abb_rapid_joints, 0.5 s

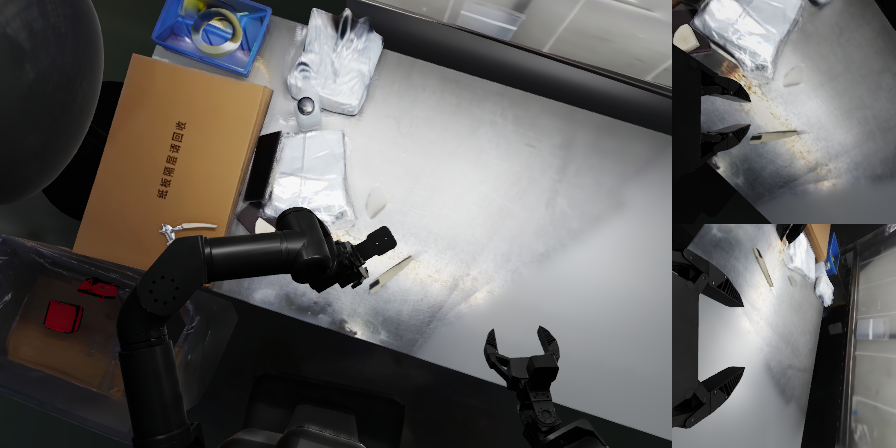R joints 9 -118 53 -137 -80 -32 -21, 358 -356 129, 78 20 -60, 25 -97 0, 94. L joints 78 158 68 -96 128 50 33, 431 0 84, 17 -19 -97, -76 -65 -1, 40. Camera 315 15 1502, 13 3 -99, 19 -98 -1
T_ROB_R: MoveAbsJ [8.7,-117.9,52.9,-136.8,-80.5,-32.0,-20.9], vmax, fine, tool0;
T_ROB_R: g_MoveTo 94.4;
T_ROB_L: MoveAbsJ [78.1,157.5,67.8,-95.7,127.8,50.2,33.1], vmax, fine, tool0;
T_ROB_L: g_MoveTo 39.5;

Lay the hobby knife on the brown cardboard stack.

T_ROB_L: MoveAbsJ [86.6,172.4,66.7,-83.1,132.9,40.7,40.0], vmax, fine, tool0;
T_ROB_L: g_MoveTo 40.4;
